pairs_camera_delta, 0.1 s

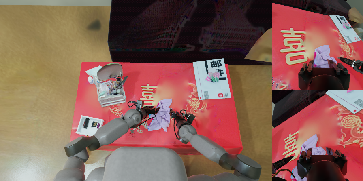R 264 142 1421, -12 -34 93, 87 42 26, 48. L 141 120 1414, 55 -13 82, 83 14 -54, 47. Camera 1426, -1 -40 -92

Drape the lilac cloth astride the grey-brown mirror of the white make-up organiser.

R: position x=-6 y=+24 z=-7 rotation rx=+1.0 ry=+1.1 rz=+3.8 grip=+1 | L: position x=-3 y=+1 z=+18 rotation rx=+0.3 ry=-0.3 rz=+0.0 grip=+1
